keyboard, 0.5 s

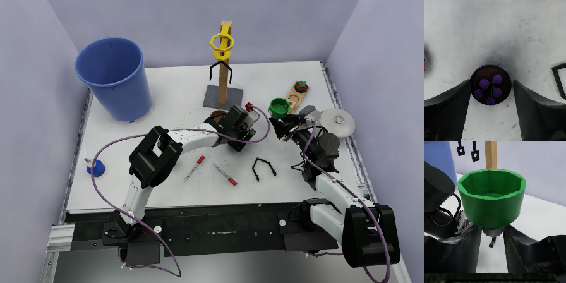R 214 733 484, -59 -14 79, 80 0 60, 31. L 101 919 496, 47 77 43, 67 0 -74, 57. Camera 957, 0 88 47, 100 0 0

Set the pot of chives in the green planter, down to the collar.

R> x31 L> a6 r36 s7 e1 x41
